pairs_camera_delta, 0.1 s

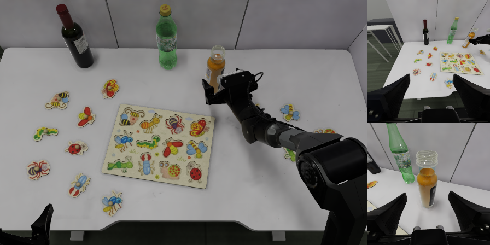R 109 -127 883, -32 -64 70, 94 -30 16, 98. L -314 169 591, 2 -53 85, 100 6 1, 99. Camera 847, 1 -43 -90

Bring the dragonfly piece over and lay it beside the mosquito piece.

R: position x=+24 y=+29 z=-16 rotation rx=-4.2 ry=+0.8 rz=+1.0 grip=+1
